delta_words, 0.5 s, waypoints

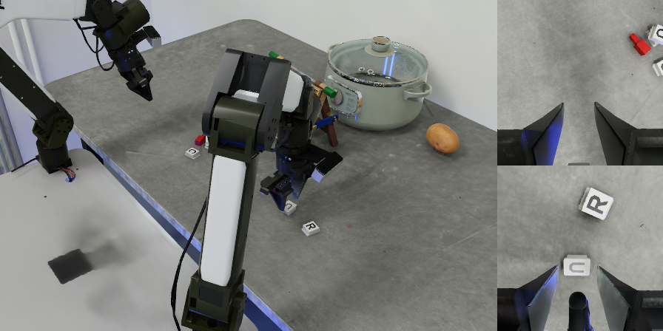R 78 708 809, 0 100 -1, -65 0 -76, 41. L -238 637 1103, 30 94 15, 43 0 -90, 31. Camera 736, 0 61 79, 100 0 0

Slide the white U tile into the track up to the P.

R down 10 away 1 tipaway 0 close 2 L near 1 tipaway 0 close 1
